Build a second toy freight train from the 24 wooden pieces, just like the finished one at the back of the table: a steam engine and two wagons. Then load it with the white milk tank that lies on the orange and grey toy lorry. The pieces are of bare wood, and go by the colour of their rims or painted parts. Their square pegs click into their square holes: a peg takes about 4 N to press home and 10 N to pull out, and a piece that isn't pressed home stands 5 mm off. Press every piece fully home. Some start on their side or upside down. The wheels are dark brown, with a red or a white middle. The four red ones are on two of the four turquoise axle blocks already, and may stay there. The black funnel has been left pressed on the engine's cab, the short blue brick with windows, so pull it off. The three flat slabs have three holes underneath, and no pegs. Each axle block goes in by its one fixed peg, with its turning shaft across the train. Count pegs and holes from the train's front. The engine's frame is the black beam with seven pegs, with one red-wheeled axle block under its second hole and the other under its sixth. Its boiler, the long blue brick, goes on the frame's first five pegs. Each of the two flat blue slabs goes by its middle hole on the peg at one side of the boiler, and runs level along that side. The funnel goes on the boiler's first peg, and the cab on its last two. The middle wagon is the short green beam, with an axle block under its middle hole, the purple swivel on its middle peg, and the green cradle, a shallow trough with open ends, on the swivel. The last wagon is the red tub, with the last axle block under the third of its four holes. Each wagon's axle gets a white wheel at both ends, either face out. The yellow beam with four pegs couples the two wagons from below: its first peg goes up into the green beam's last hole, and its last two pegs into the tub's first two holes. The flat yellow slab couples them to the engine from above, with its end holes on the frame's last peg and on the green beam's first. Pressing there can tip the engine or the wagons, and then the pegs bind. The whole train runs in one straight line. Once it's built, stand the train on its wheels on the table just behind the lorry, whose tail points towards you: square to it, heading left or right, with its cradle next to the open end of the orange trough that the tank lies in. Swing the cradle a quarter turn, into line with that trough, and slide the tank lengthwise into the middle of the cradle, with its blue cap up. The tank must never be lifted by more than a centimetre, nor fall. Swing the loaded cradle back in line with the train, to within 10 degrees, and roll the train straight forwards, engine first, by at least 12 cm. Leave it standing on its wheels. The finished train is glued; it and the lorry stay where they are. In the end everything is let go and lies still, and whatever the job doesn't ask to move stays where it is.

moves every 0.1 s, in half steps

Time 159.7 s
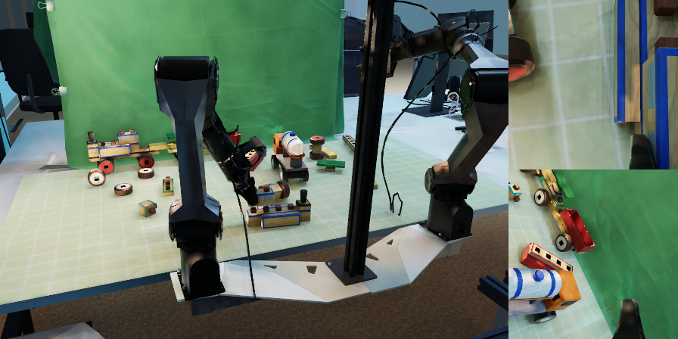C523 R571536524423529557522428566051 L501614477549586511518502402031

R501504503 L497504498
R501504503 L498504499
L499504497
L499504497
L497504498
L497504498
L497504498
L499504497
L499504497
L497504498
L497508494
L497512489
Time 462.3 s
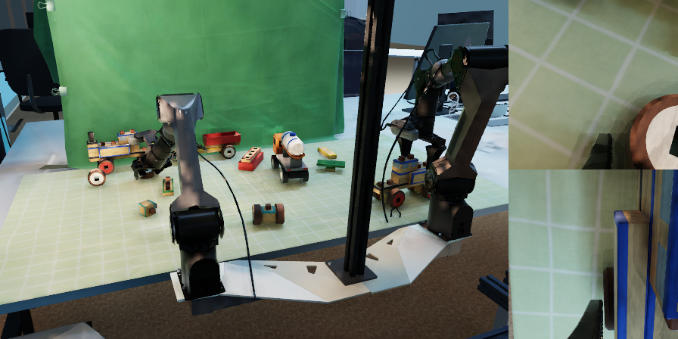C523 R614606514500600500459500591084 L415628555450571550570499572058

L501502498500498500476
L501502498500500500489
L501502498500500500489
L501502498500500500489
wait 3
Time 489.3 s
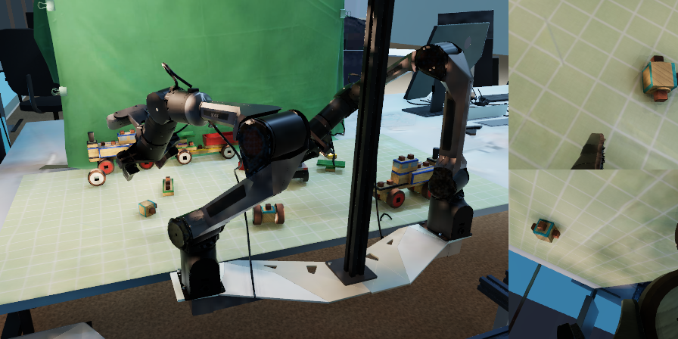C523 R521595500427560467562538432051 L437589461457574551568489572071

R476508502527474504490 L454476459498484531500
R473508503531472506490 L455474458497486533500
R468510502537466508490 L464476470498490527500
R467510501539464509490 L476482486502494517500
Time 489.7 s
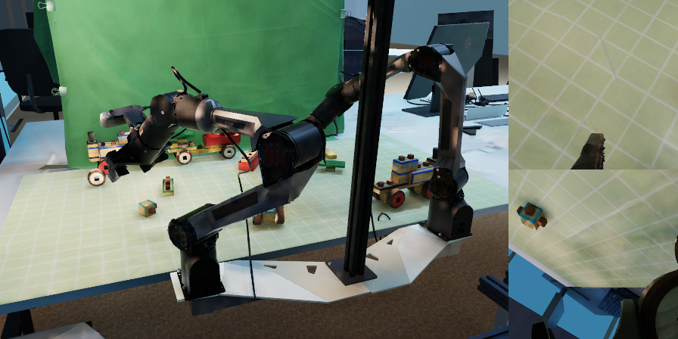C523 R518596498431563465571549449051 L433587454445570545563499578071

R464510502541462510490 L486486501503498511500
R464510502540462512490 L488486505504500509500
R464510502540462512490 L489486507505500507500
R465510500540462512490 L491486508505500507500
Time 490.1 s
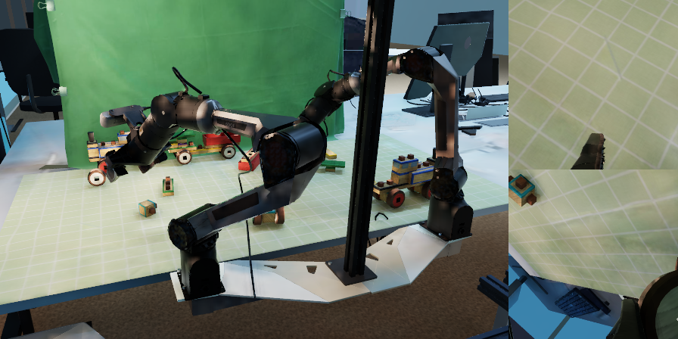C523 R513597497434566463575559471051 L432587453444570544563501578071

R465512500540462512490 L489486510505500507500
R463512499539462513490 L489486510506500506500
R463512499539462513490 L491486508506502506500
R462510498539462513490 L492486509506502506500
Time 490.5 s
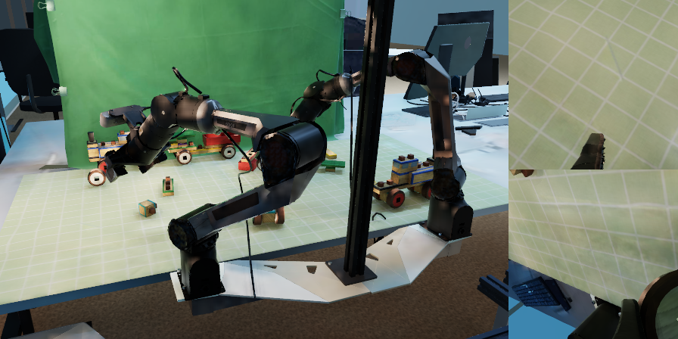C523 R508599495439569462574567502051 L432587453443570544563501578071

R461510500539462513490 L491488511506502506500
R461510500539462513490 L493488512506500506500
R462510498538462515490 L491488511506500506500
R461510496538462515490 L491486511506500506500
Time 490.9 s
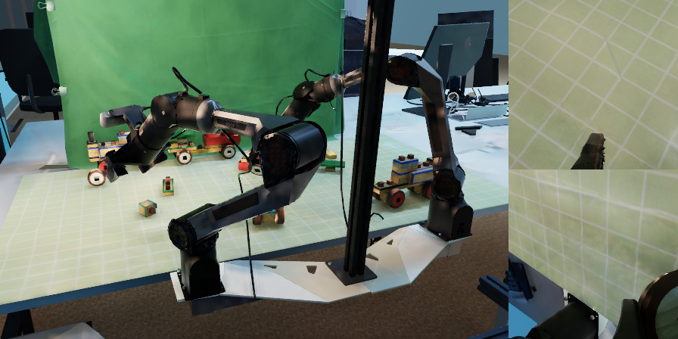C523 R503601494443572461567569529051 L432587453444570545563501578071

R461510496538460515490 L491486508505500507500
R458510496538460515490 L491486508505502507500
R458510496538460515490 L491488508505502507500
R460510493538460515490 L491488508505502507500
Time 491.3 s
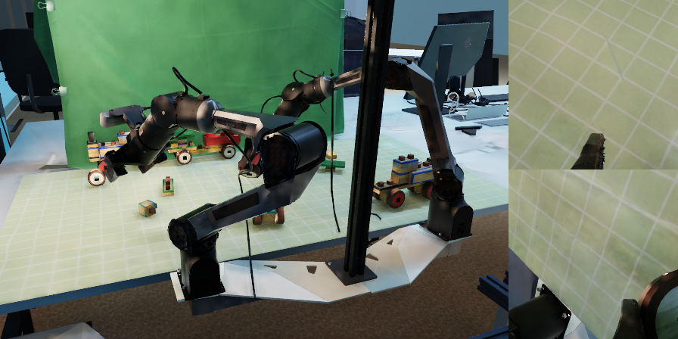C523 R497602492446575462553565554051 L432587453443569544563502578071

R461510491537460517490 L491486511506500506500
R459510490537460517490 L491486511506500506500
R459510490537460517490 L491486511506500506500
R459508490537460517490 L491486511506500506500
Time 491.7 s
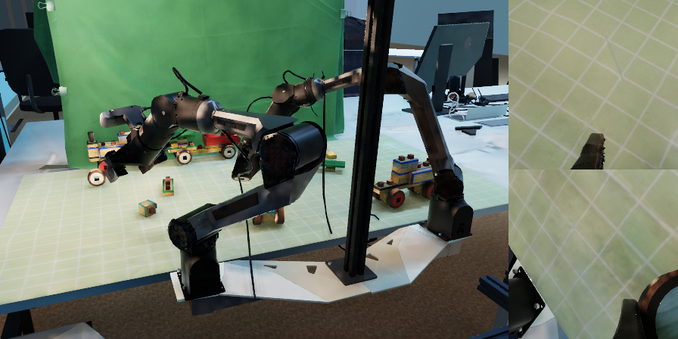C523 R492604489449578463534558574051 L432587453443570544563501578071

R458508489536460518490 L489486510506500506500
R458508489536460518490 L491486508506500506500
R459508487536460518490 L491486508506502506500
R457508486536460518490 L491486511506502506500
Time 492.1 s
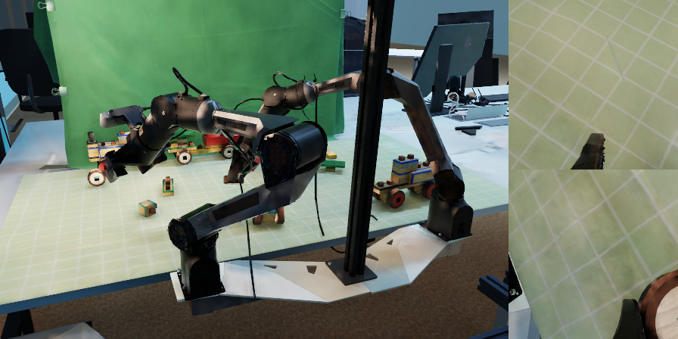C523 R487606486451580465512546588051 L432587453443569544563501578071

R457506486536460518490 L491486511506502506500
R455506485536460518490 L491486511506500506500
R456506484536460518490 L491486511506500506500
R456506484536460518490 L491486511506500506500
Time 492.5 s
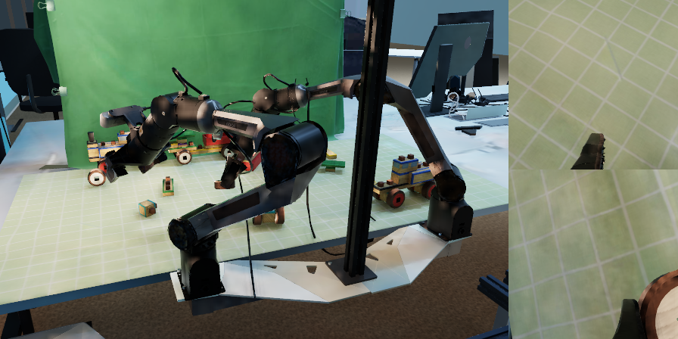C523 R482608482453582467489531594051 L432587453444569545563501578071

R457506482536460518490 L491486511505500507500
R458506480536460518490 L491486511505502507500
R458504480535460520490 L491486508506500506500
R458504480533460519490 L491486508506502506500
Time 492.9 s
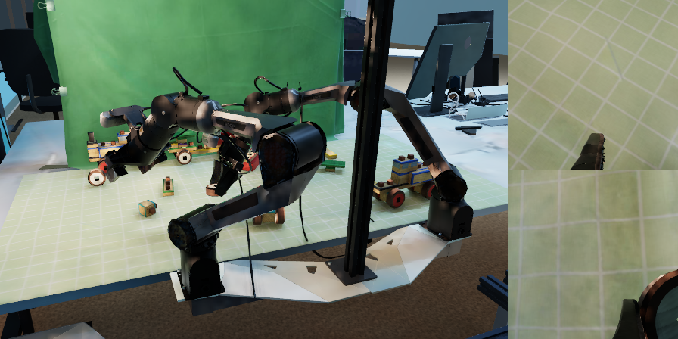C523 R477609478454583470469517593051 L432587453443569544563501578071

R465528484529466514490 L491486511506502506500
R472552488527474509490 L491486511506502506500
R480546495519484507490 L491486511506500506500
R484546504513494505490 L491486511506500506500
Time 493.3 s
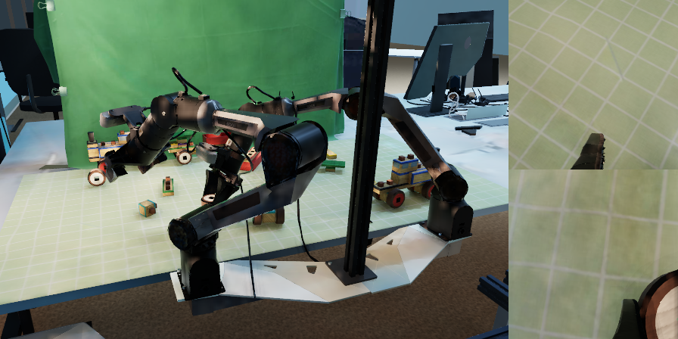C523 R475616475456585472453504588051 L432587453443569545563501578071

R488542509507498504490 L491486511506500506500
R488536509504500505490 L491486508506500506500
R488534512504500505490 L492486509505500507500
R488530512503502506490 L491486508503502506500
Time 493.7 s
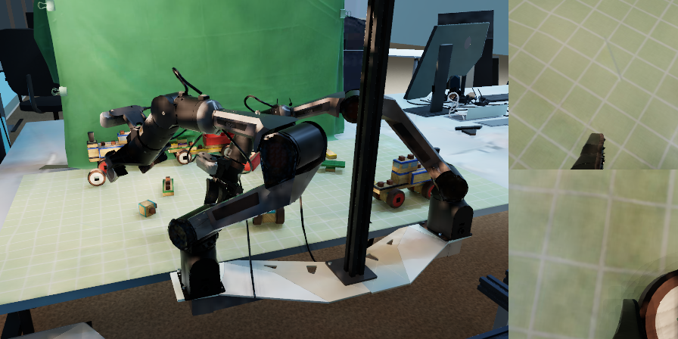C523 R475622475458586473452504588051 L432587453443569545563501578071

R487526511503502506490 L491486508506500506500
R485520510502502508490 L491486508506502506500
R486516508503502506490 L491486511506500506500
R486516508503502506490 L493486512506502506500
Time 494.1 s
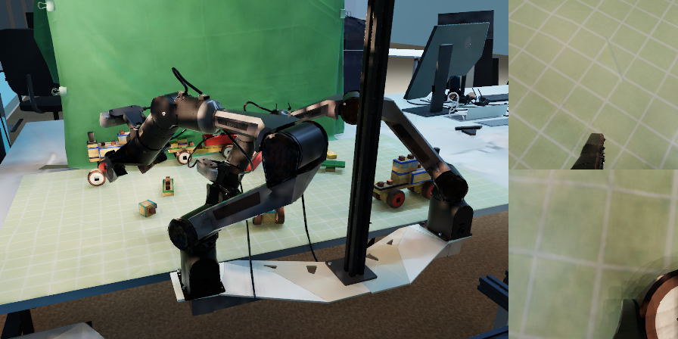C523 R475626475457586473452503588051 L432587453443569545563501578071

R486514508503502506490 L493486512506500506500
R486516508503502506490 L491486508504500505500
R488516509503502506490 L491486508506500506500
R487512506500502507490 L491486508506500506500
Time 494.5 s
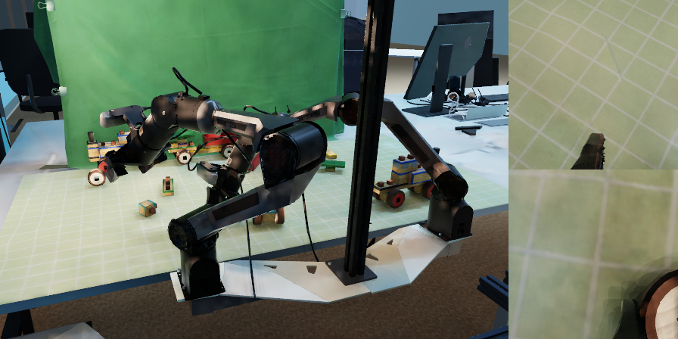C523 R475628476457586474452503588051 L432587453443569544563501578071

R487506506500500507490 L491486511506502506500
R489504507501500505490 L491486511506502506500
R489504507503502506490 L491486511506502506500
R491504508503502506490 L491486511506500506500
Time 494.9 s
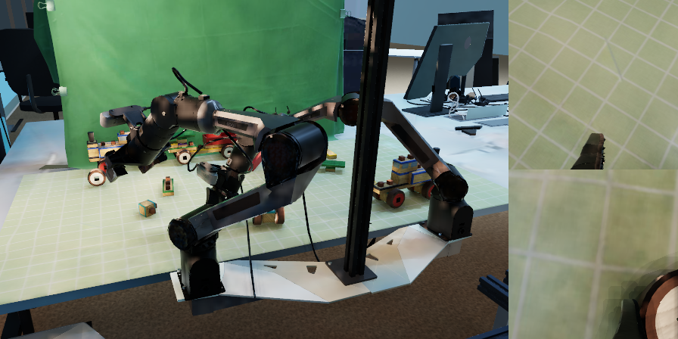C523 R474628475456586473452503588051 L432587453443569545563501578071

R491504508 L491486511506500506500
R491504508 L491486508506500506500
R491504508 L491486508504500505500
R491504508 L491486508503500506500
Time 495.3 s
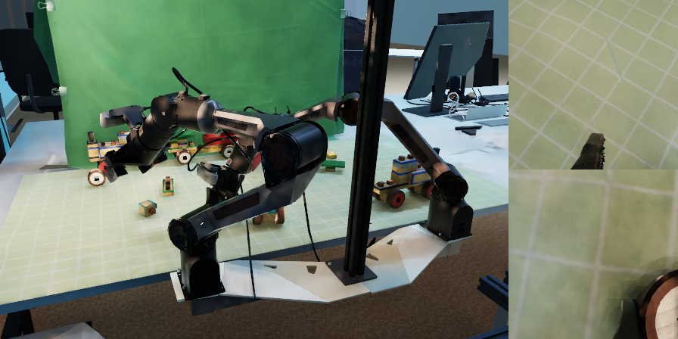C523 R474628475456586473452503588051 L432587453443569545563501578071

R491504508 L491486511506500506500
R491504508 L491486508506500506500
R492504507 L491486508506502506500
R494504506 L491486511504502505500
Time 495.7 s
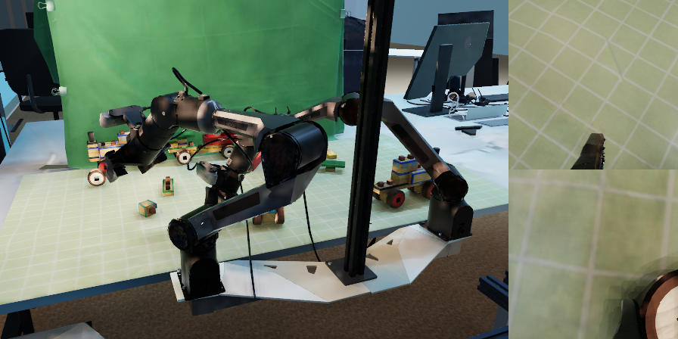C523 R473628476454585474452501588051 L432587453443569544563501578071

R498504503 L491486511506502506500
R499504502 L491486511506500506500
R502504501 L492486509504500505500
R502504501 L492486509504500505500
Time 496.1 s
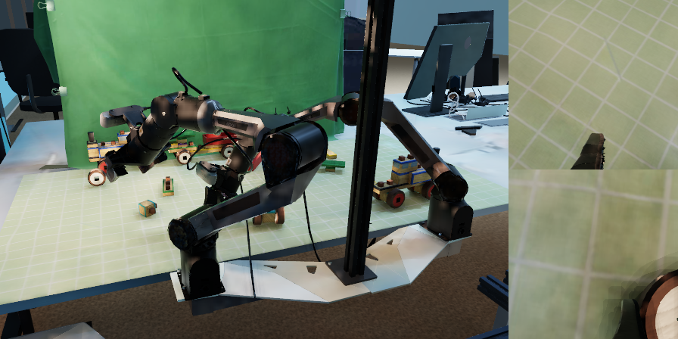C523 R473628476453585475452500588051 L432587453444569545563501578071

R502504501 L491486508504500505500
R502504501 L491486508503500506500
R502504501 L491486508503500506500
R502504501 L491486508506500506500
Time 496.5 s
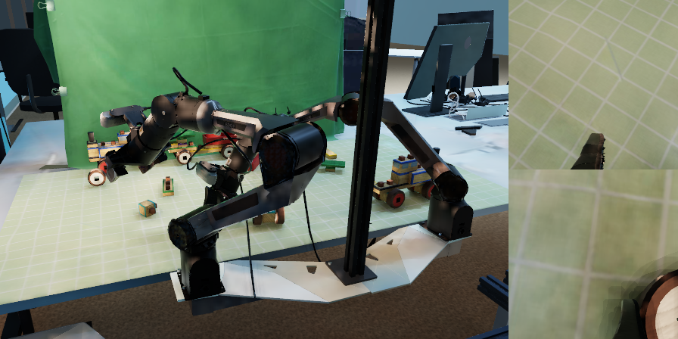C523 R473628476453585475452500588051 L432587453443569544563501578071

L491486508506500506500
L491486511506502506500
L491486511506502506500
L491486511506502506500
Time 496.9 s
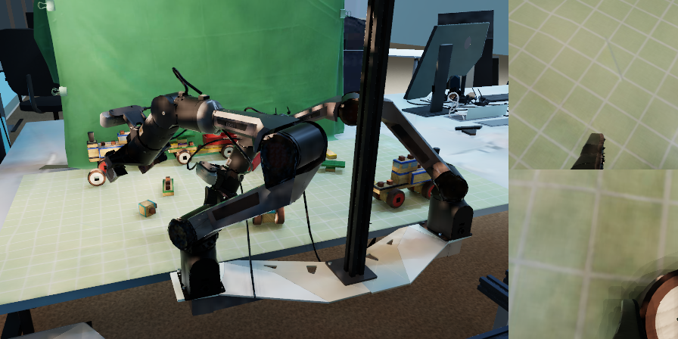C523 R473628476453585475453500588051 L432587453443569545563501578071

L491486511506500506500
L491486511506500506500
L491486511506500506500
L491486508504500505500
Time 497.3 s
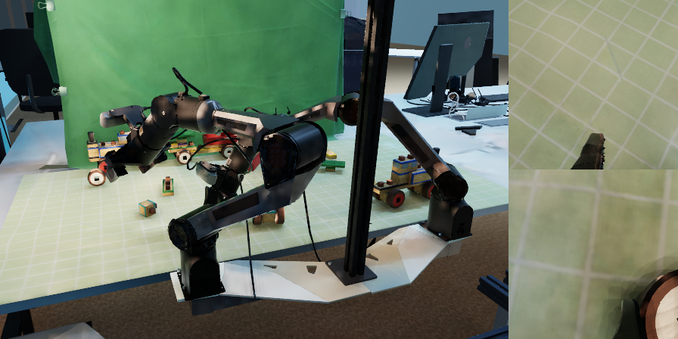C523 R473628476453585475453500588051 L432587453443569545563501578071

L491486508504500505500
R500502500499500497522 L491486508506500506500
R500502500499500497522 L491486508505502507500
R500500500500500500515 L491486508503502506500
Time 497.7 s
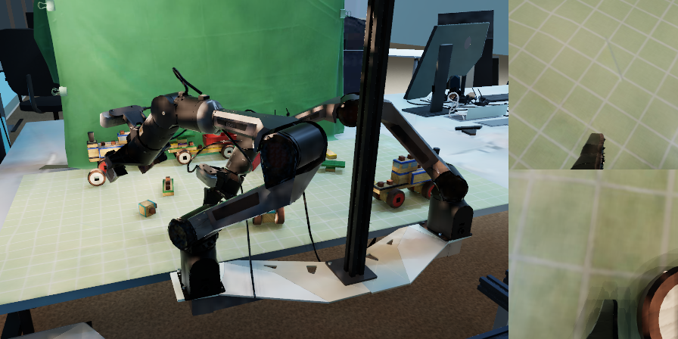C523 R473630476454585474453501588071 L432587453443569544563501578071

R498490499 L491486511506502506500
R498490499 L491486511506500506500
R498490499 L491486511506500506500
R498490499 L492486509506500506500
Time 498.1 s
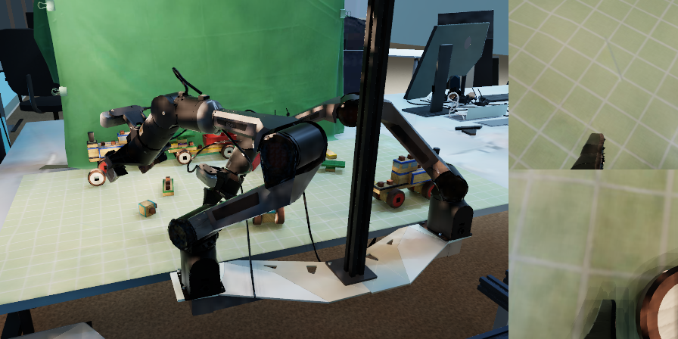C523 R473630476454585475453501588072 L432587453443569545563501578071

R510472503 L497490540512510503500
R520454509 L503492571521520500500
R517458510 L501492566520518502500
R514448513 L506494573523518500500
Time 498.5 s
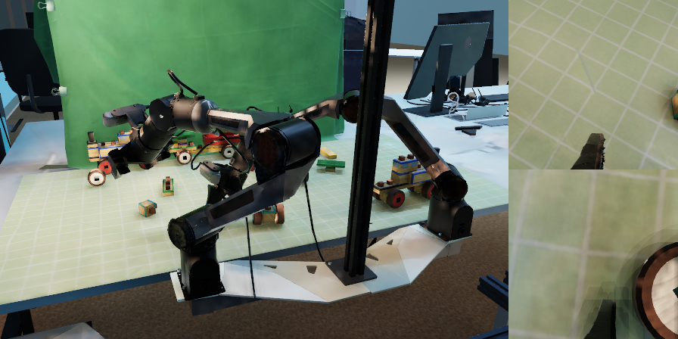C523 R476628478455586475454502589072 L433587460448567553568495573071

R514442513 L510498582524518498500
R516442512501498503500 L512498583525518496500
R515444534501504503500 L514500587528516496500
R513450554501508503500 L517500591532514493500
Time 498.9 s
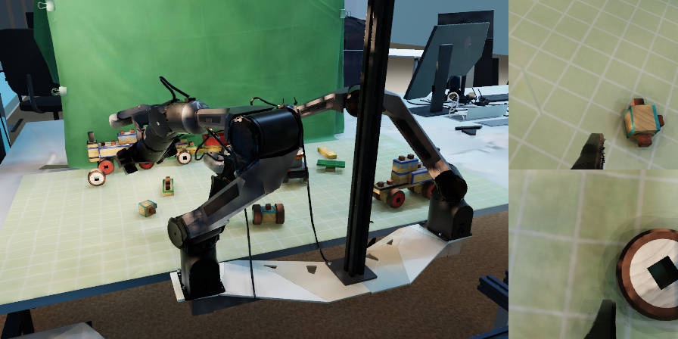C523 R478623482454585475455502589072 L436589472457562565575485564071

R510454566501512503500 L517502591531514495500
R512456574502514504500 L515508585529508494500
R509452579501514505500 L514514580529502494500
R508450581503514506500 L511520576527498493500
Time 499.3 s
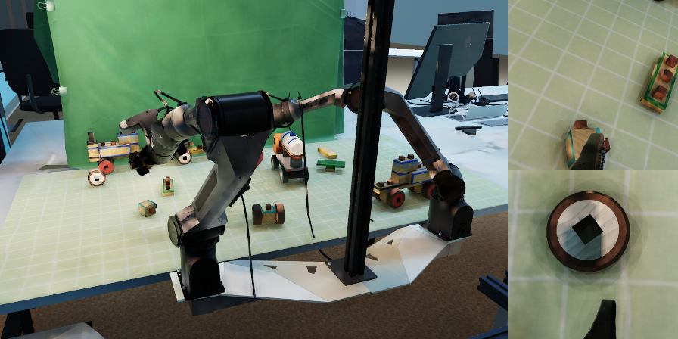C523 R481621495453586480463501593072 L441593485465555576578473556071

R512448583503514506500 L512524567526494495500
R514448582502516508500 L514526559525492494500
R515448581502516508500 L517526554524492495500
R517448582503516506500 L510536538517488503500
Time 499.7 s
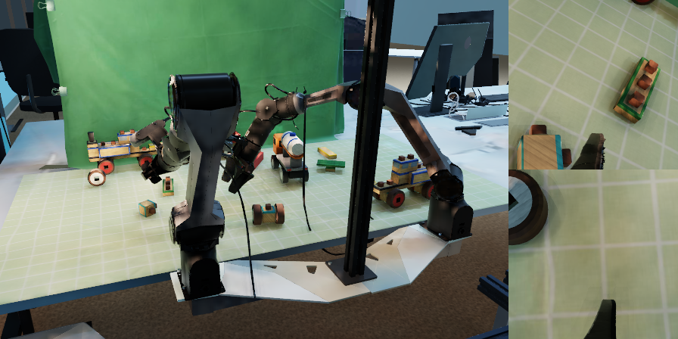C523 R484618509450585485472500596072 L445600493466550579575463555071

R518448580503514506500 L501544522510482511500
R515450562503512506500 L492540507506480513500
R509456536503506506500 L479542488497476521500
R500462512501502505500 L473546475490476529500
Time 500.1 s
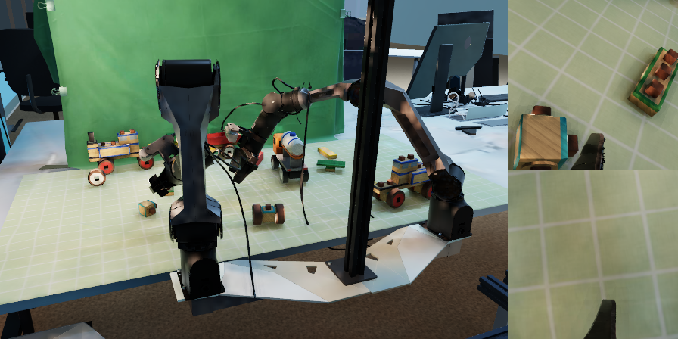C523 R487616520448585489479500598072 L446609494457549576572468562071

R496466500 L475536476490480524500
R494468494 L471530474488484525500
R494468494 L475526476488490525500
R492466493 L476526474486492524500
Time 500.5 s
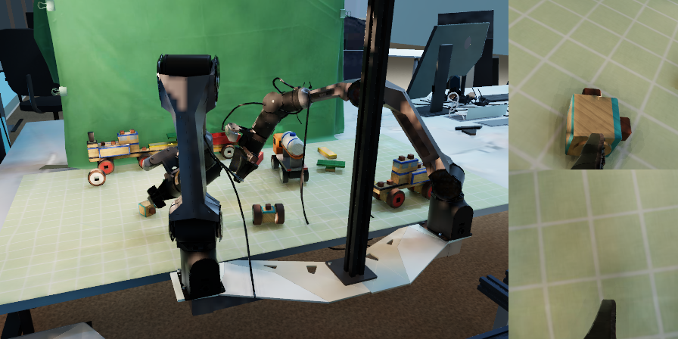C523 R487616520448585489479500598072 L442616489446550568570481569071

R492466493 L480518479489492519500
R492466493 L482512483490494517500
R492468493501498505500 L485510486491496516500
R492468493 L486510487492496514500
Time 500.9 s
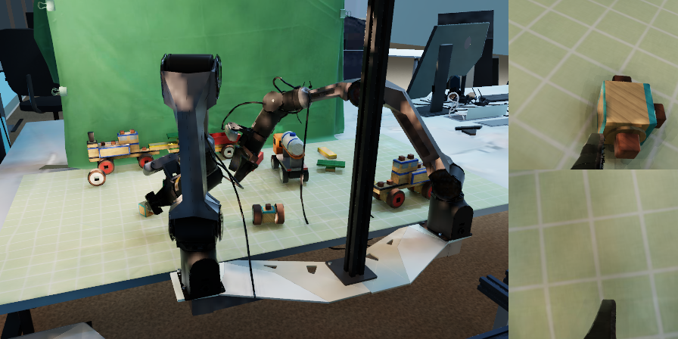C523 R487615520448585489479499598072 L441620486442551563569490572071

R494472494 L487508490495498513500
R495474497 L487508490495498513500
R495476497 L487506490495498513500
R496478495 L488504493496498511500
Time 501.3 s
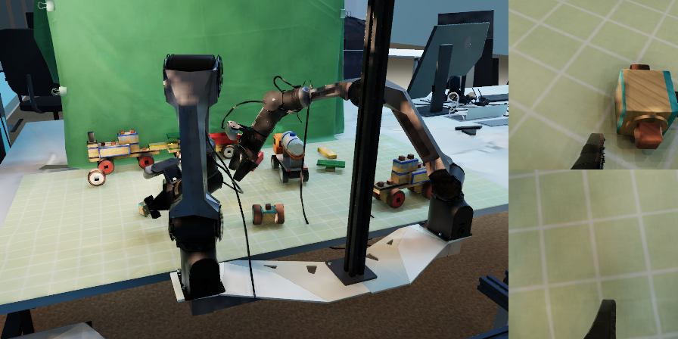C523 R487614520448585489479499598072 L440622485439552560569496573071

R494478494 L490500497497498510500
R494478494 L492496498500498507500
R496478495 L493494500500498507500
R495478497 L495492501502500508500
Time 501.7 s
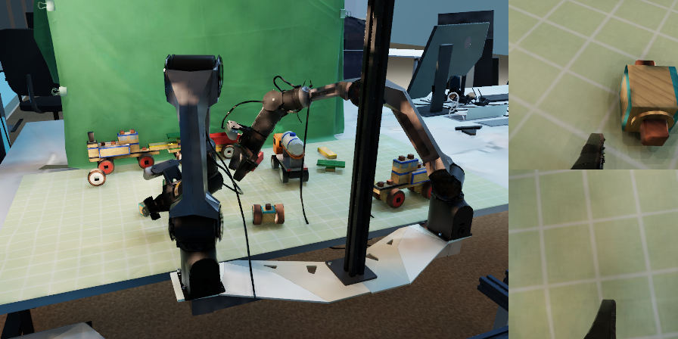C523 R487614520448585490479499598072 L439623484439552559568497573071

R495478497 L495492501502500508500
R496478495 L495492501503500506500
R496478495 L495492501501500505500
R494478494 L495492501501500505500
R494478494 L493492500501500505500
R496478495 L495492501501498505500
R495478497 L495492501501500505500
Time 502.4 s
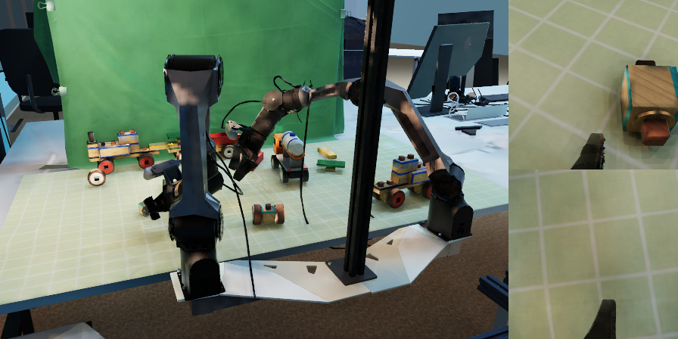C523 R487614520448584490479499598072 L439623484439552559569498573071

R495478497 L495492501501500505500
R496478495 L495492501503498506500
R496478495 L483500513503498506500
R496480495 L471504522503498506500
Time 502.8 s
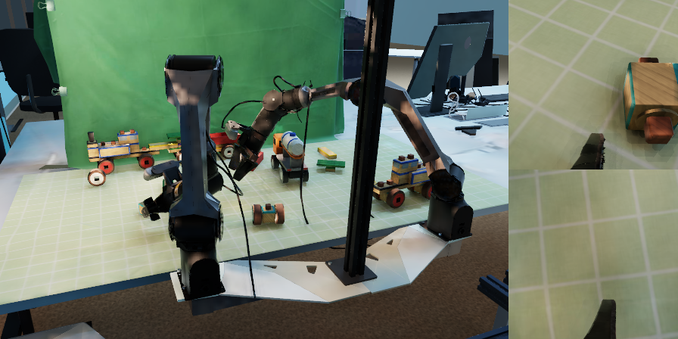C523 R487614520447584490479499598072 L438624484438553558568499573071

R496480495 L467504529504498505500
R494478494 L476494530506500506500
R494478494 L478494529508500507500
R496478495 L480496526506500506500
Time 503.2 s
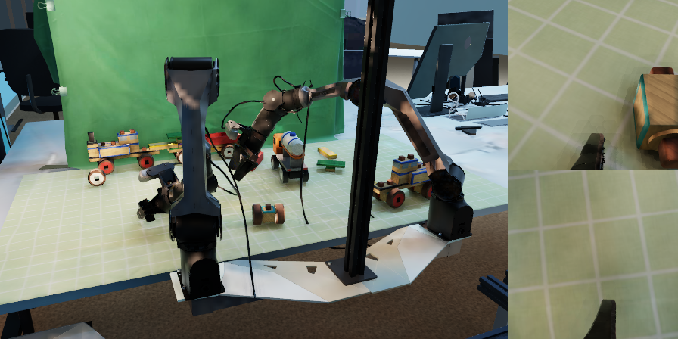C523 R487614520447584490479499598072 L435626486438553557568500573071

R496480495 L480496526507500504500
R496480495 L482494527509500505500
R496478495 L484494523506500506500
R496478495 L484496523506500506500
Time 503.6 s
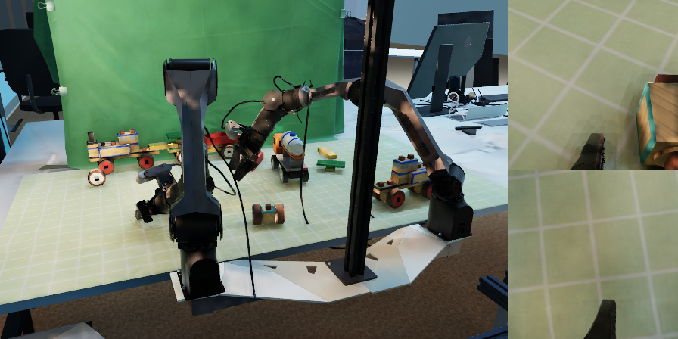C523 R487614520447584490479499598072 L433627488438554557568499574071

R496480495 L483494525508500507500
R496480495 L484494523508502507500
R496478495 L489490519508500507500
R496478495 L491486516508500507500
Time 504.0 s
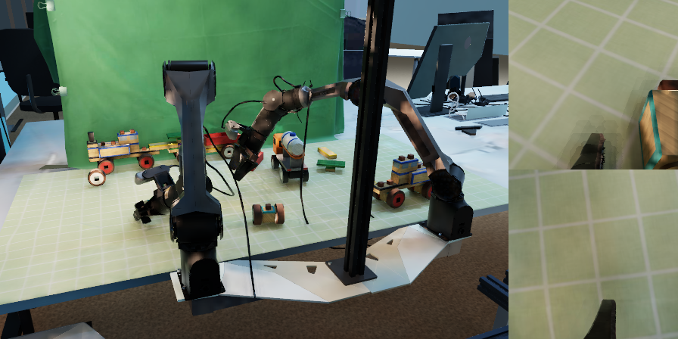C523 R487614520447584490479499598072 L432629489438553558568500573071

R496480495 L492486514506500506500
R496478495 L492486514506500506500
R496480495 L492486514506500506500
R496480495 L495486513506500506500
R496480495 L495488513506500506500
R496478495 L495488513506500506500
R494478494 L493488512506500506500
R496482495 L493486512506500506500
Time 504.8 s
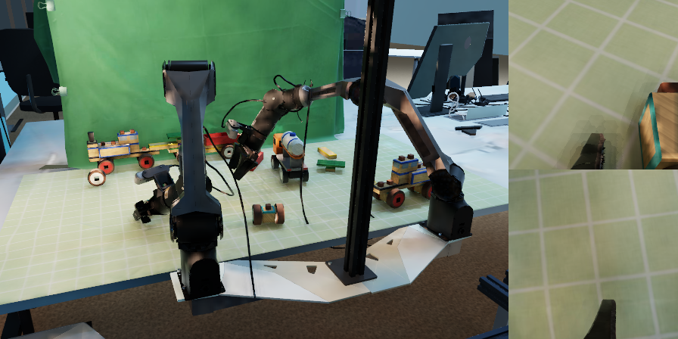C523 R487613520447584490479499598072 L432628489438553558568499574071

R496484495 L493486512506500506500
R496486495 L493488512506500506500
R496486495 L495488513506500506500
R496486495 L495488513506500506500
R496486495 L495488513506500506500
R496486495 L493486512506500506500
R498486496 L493488512506500506500
R498490496 L493488512506500506500
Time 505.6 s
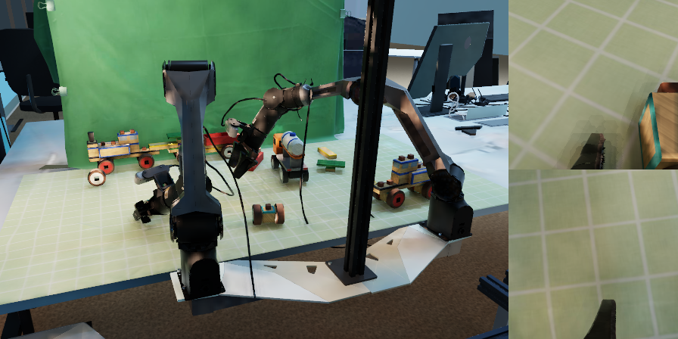C523 R487612520447584490479498598072 L432628489438553558568499574071

R498494499 L493488512506500506500
L495488513506500506500
L494486515506500506500
L492484518506500506500
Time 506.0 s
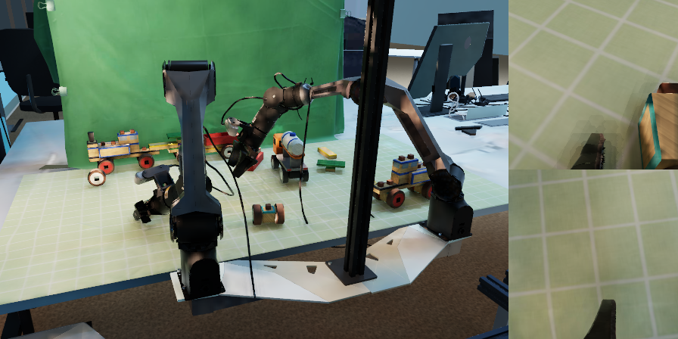C523 R486611520446584490479498598072 L432628490438553558568499574071

L492482518506500506500
L492482518506500506500
L494484515504500505500
L495486513504500505500
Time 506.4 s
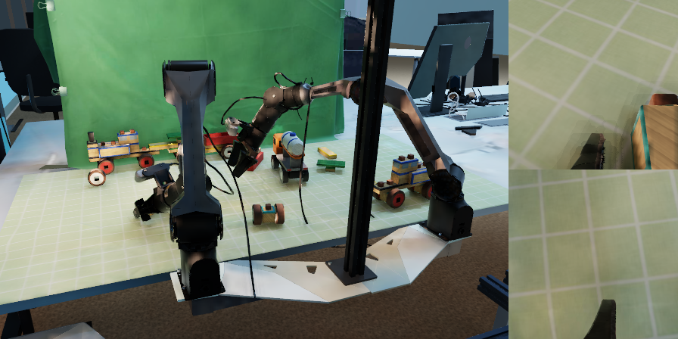C523 R486611520446584490479498598072 L432628491438552558568499573071

L494488510505500503460
L492488509505498503460
L494488510505498503472
L494488510505500503489
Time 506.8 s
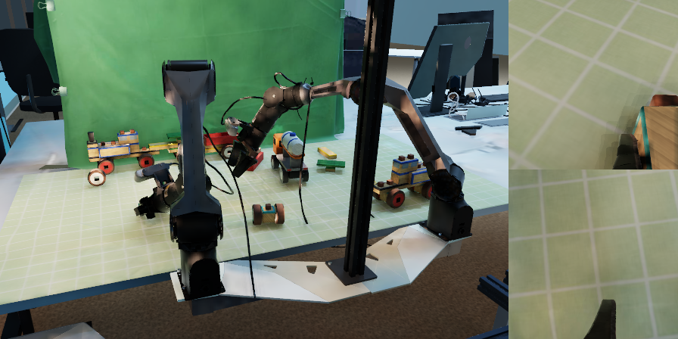C523 R486611519446584490479498598072 L431628491438553558568499573043

L494488510505500503489
L496488511505500503489
L496488511504500505490
L496488511504500505490
L496488511505500503490
L496488511505500503490
L496488511505500503490
L496488511505500503490
L496488511507500504490
L496488511506500506490
L496488511504500505490
L496488511504500505490
L494488510504500505490
L494488510506500506490
L494488510506500506490
L496464511507498504490
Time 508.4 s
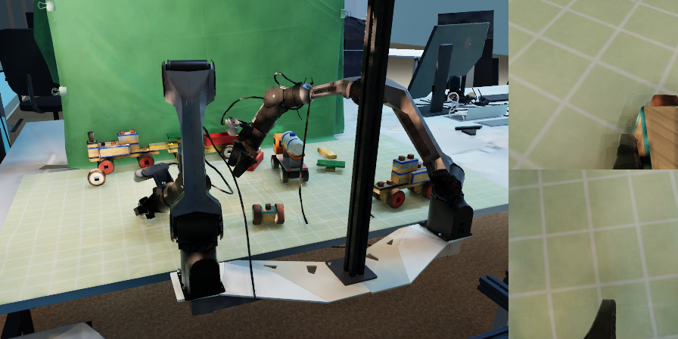C523 R486611519446584490479498598072 L431627491438553558568499573043

L494442510505498503490
L501442514511494490490
L509458517516492477490
L515478518520488465490
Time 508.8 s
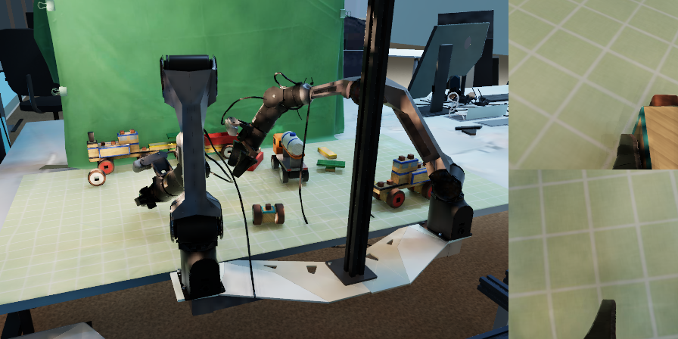C523 R486611519446584490479498598072 L433621492441555559566491574043

L516490516523486460490
L517494519525482457490
L518494520523482456490
L522490522523484456490
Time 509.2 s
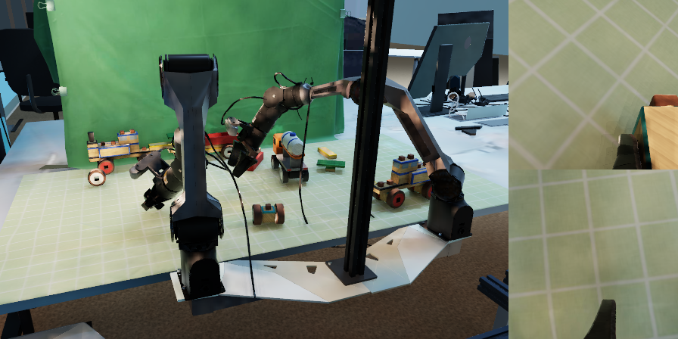C523 R486611519446584490479498598072 L437621493450563560553467578043

L522488522522484458490
L523486520521484457490
L523484520521482457490
L526482520519482456490
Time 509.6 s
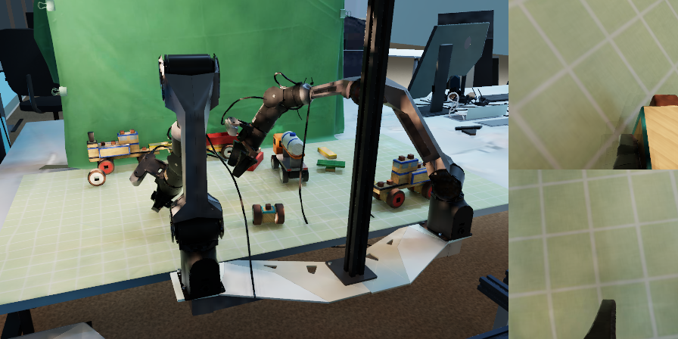C523 R486611519446584490479498598072 L442621495462569562534448579043

L525480517518482457490
L526478515516482456490
L527478513514480457490
L527476513512480456490
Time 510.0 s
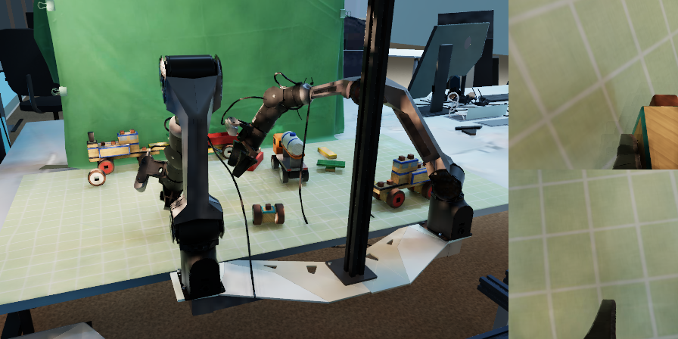C523 R486611519446584490479498598072 L447620495474573563511438577043

L528476512512480456490
L527472509510478455490
L528472507511478453490
L530470504508478454490
